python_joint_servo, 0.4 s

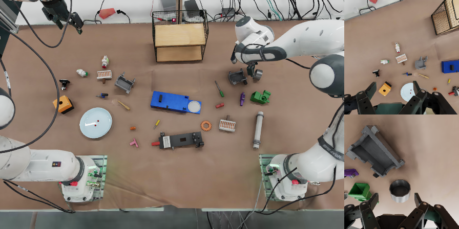R joints 10 34 8 -102 -30 112 -33, 560 -443 75, -17 -46 -87, 94 -34 -1, 83. L joints 0 3 -5 -99 2 101 12, 574 487 398, -1 5 -100, -28 -96 -5, 83. Camera -57 34 1055, 33 2 -94, -1 -100 -2
right.servo_j([0.173, 0.601, 0.145, -1.780, -0.529, 1.961, -0.582])
right.gripper.move(0.083)
left.servo_j([0.003, 0.052, -0.085, -1.724, 0.038, 1.770, 0.204])
left.gripper.move(0.083)

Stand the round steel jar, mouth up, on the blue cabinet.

right.servo_j([0.173, 0.620, 0.137, -1.775, -0.556, 1.979, -0.597])
